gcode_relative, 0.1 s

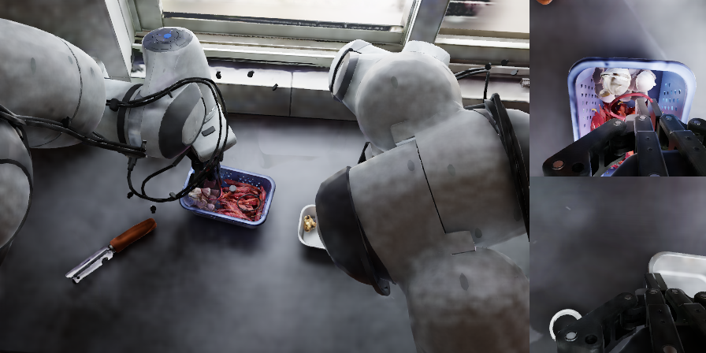R 419 -158 29, -69 26 -67, 8 95 29, 3. L 492 99 49, -11 -12 -99, 98 -16 -9, 6. Camera 3 -32 966, 48 4 -87, 8 -100 0

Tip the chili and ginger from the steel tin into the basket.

T1 G91 G1 X0.9 Y-1.0 Z3.5 A-0.2 B0.0 C0.2 S0.0
T2 G91 G1 X-0.2 Y2.3 Z14.3 A0.0 B0.0 C0.0 S0.3
